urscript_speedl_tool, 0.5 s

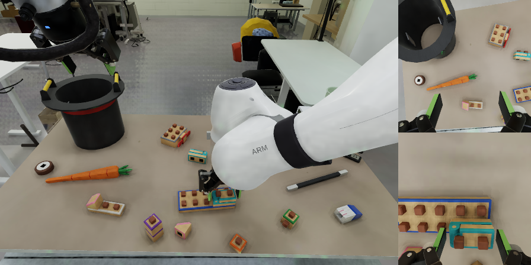R 76 522 373, 2 100 -1, 99 -1 10, 73. L -233 202 471, 1 90 44, 100 1 -5, 82. Camera 562, 1 62 78, 100 -1 0

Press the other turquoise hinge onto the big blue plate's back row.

speedl(in_tool([0.000, 0.001, -0.034, 0.00, 0.00, 0.00]), a=5) # right
rq_move(32) # right
speedl(in_tool([0.005, 0.101, 0.067, -0.03, -0.06, 0.07]), a=5) # left
rq_move(0) # left
